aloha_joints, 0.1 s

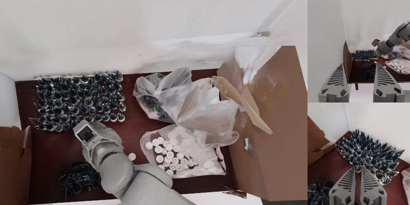R joints 0 -5 -62 -71 63 -58 -22, 604 170 39, 42 38 -82, 67 -75 0, 19. L joints 129 -5 -9 -164 -4 18 -5, 333 274 214, 92 4 -38, 3 -100 -3, 119. Camera 513 3 842, 21 -4 -98, -3 -100 3
[2.250, -0.080, -0.152, -2.865, -0.073, 0.309, -0.090, 0.99, 0.007, -0.088, -1.083, -1.233, 1.106, -1.011, -0.386, 0.16]

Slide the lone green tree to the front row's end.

[2.250, -0.080, -0.152, -2.865, -0.073, 0.309, -0.090, 0.99, 0.008, -0.089, -1.083, -1.234, 1.103, -1.010, -0.386, 0.16]
